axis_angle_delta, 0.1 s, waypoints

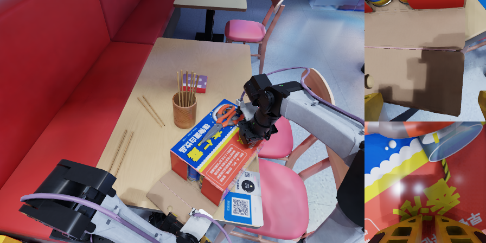R 321 -150 151, 19 10 -98, 45 -89 0, 12. L 48 6 31, 65 -11 -76, -39 -90 -20, 92. Camera -122 -4 725, 64 11 -76, 16 -99 0

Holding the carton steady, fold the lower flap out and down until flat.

right position: 0.0 0.3 -1.6; rotation: -0.19 0.98 0.03 1.4; gripper: 1.2
left position: 0.9 0.2 2.3; rotation: 0.86 0.45 -0.25 2.0; gripper: 9.2
